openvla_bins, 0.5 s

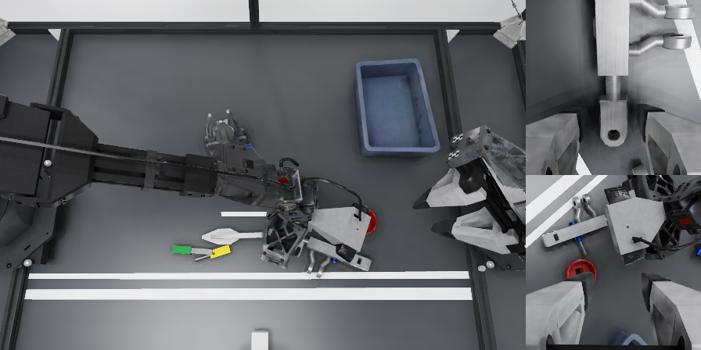R 204 50 448, -59 32 74, -66 -72 -21, 34. L 57 111 686, 11 44 89, -40 84 -37, 36. Camera 704, -1 -29 -96

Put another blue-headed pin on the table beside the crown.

128 128 128 128 128 128 151 128 129 128 127 129 129 0
